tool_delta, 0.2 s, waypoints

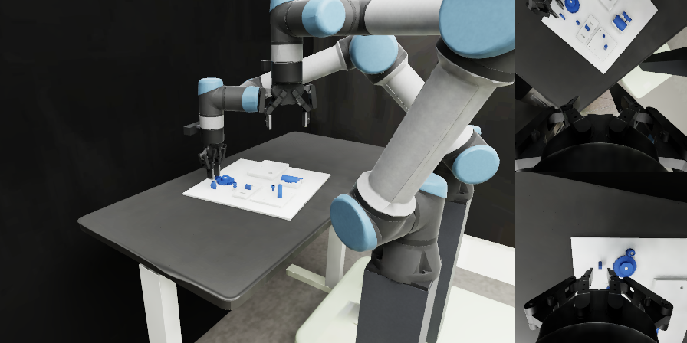R -146 460 1168, 0 100 0, 46 0 89, 30. L 74 239 931, 3 100 -3, 98 -2 22, 85. Camera 527, 0 37 93, 100 0 0

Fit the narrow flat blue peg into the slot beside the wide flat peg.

R503500504500499500499 L500500500
